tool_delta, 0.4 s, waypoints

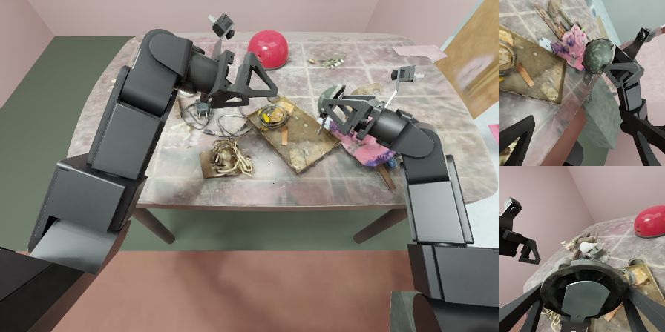R 178 339 347, -77 7 64, 58 49 65, 78. L 13 298 321, 86 51 8, 48 -72 -51, 99. Base. Camera 531, 0 87 49, 100 0 0

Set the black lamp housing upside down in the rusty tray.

R496465491522521501460 L513529529482491499500 B500500500
